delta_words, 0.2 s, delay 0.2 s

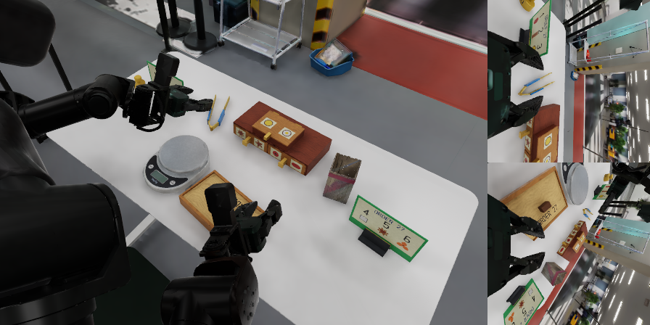R 47 696 460, 35 45 82, 91 -38 -18, 39. L -126 692 847, 49 48 73, 82 3 -58, 71. Camera 805, 0 76 65, 100 0 0

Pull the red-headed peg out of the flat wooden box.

R left 53 down 34 near 77 tipaway 16 cw 6 tipleft 17 open 2 L right 24 down 60 near 25 tipnear 12 ccw 22 tipleft 3 open 1
